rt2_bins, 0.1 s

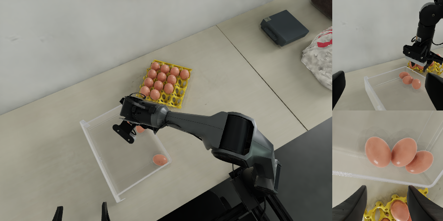R 382 -36 109, 27 -10 -96, 90 39 21, 48. L 167 205 247, 92 -39 -2, -39 -91 -11, 99. Camera 117 -13 755, 35 -17 -92, -46 -89 -1

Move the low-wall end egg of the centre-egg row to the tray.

0 125 134 128 118 127 150 132 128 128 128 128 128 128 0
